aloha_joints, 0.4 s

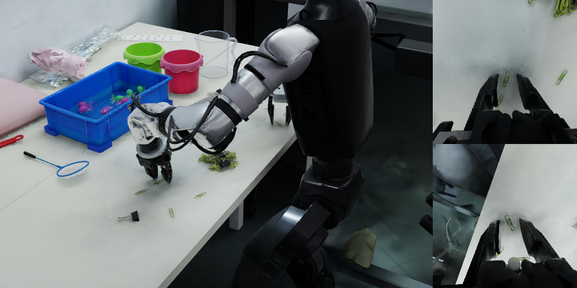R joints -11 -65 33 -16 -19 2 66, 146 -176 13, -12 26 -96, 90 44 0, 33. L joints -39 52 -39 16 9 13 -67, 263 183 12, 0 -29 -96, -100 0 0, 33. Camera -390 1056 759, 43 -74 -52, -86 -51 0
[-0.673, 0.899, -0.681, 0.272, 0.151, 0.233, -1.174, 0.41, -0.199, -1.136, 0.579, -0.284, -0.330, 0.028, 1.158, 0.42]

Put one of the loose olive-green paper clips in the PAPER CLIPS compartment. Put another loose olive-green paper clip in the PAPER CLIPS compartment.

[-0.667, 0.895, -0.690, 0.295, 0.159, 0.226, -1.165, 0.00, -0.188, -1.132, 0.582, -0.267, -0.327, 0.029, 1.154, 0.00]
